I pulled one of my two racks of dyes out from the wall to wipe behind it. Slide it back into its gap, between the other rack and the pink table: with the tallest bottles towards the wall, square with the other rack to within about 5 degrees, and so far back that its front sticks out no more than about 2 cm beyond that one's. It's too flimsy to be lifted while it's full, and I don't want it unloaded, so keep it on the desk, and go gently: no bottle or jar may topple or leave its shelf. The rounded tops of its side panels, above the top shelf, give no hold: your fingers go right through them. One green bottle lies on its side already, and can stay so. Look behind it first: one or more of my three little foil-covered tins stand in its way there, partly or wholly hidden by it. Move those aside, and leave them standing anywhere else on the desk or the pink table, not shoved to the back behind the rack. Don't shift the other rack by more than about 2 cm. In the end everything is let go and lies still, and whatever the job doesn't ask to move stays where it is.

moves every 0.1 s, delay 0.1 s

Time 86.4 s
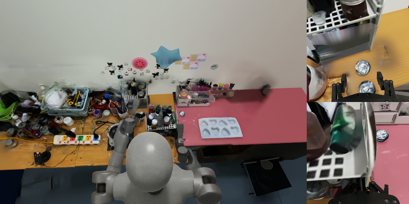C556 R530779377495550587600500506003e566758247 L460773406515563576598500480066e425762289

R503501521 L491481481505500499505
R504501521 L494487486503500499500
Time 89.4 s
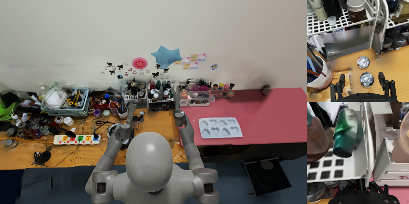C556 R531779434495550587600500505003e557758300 L458767400516559579598499480070e405756287

L498499501
hold
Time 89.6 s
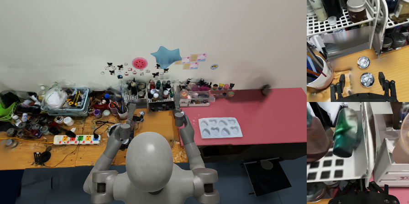C556 R531779434495550587600500505003e558757301 L457767400516559579598500480070e404755288

hold
hold
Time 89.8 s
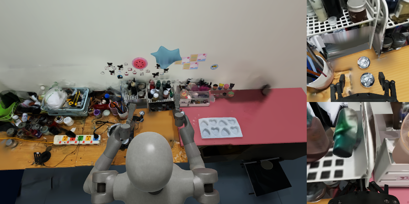C556 R531779434495550587600500505003e558757301 L458767400516559579598500480070e404755288

hold
hold
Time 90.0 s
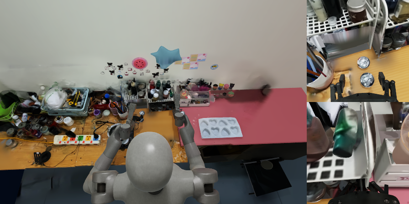C556 R531779434495550587600500505003e558757301 L458767400516559579598500480070e403755288

hold
hold
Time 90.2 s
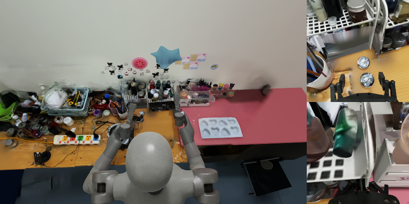C556 R531779434495550587600500505003e557757301 L458767400516559579598500480070e403755288

R501501500499500500520
R501501500499500500520
R500502499499500500515
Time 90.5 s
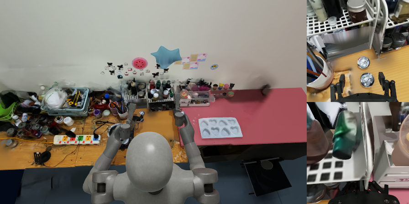C556 R531777435496549587600500505018e557757301 L458767400516559579598500480070e403755288

R498506497
R498505498
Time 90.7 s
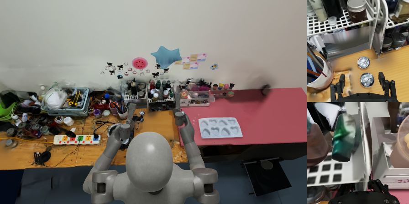C556 R531778435496549587600500505021e557757301 L458767400516559579598500480070e403755288

R498503498
R499502499
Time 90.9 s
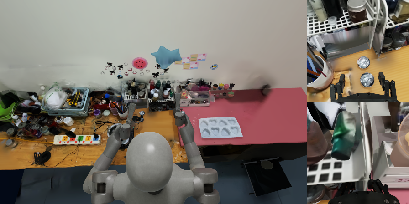C556 R531778435496550587600500505021e557757301 L458767400516559579598500480070e403755288

R500500487
R500497475
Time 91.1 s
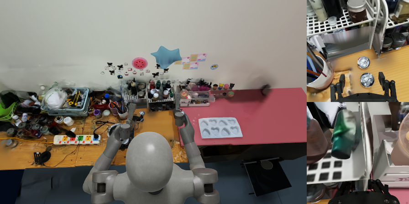C556 R531778433495550587600500505021e558758299 L458767400516559579598500480070e403755288

R499494465
R496490460501500500500
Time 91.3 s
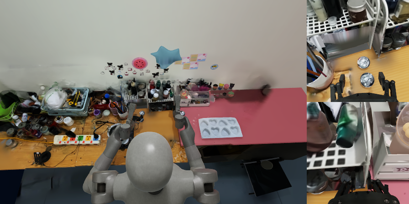C556 R531777426496550586600500505021e558760294 L458767400516559579598500480070e403755288

R477480473503500500509
R461473488504500500509
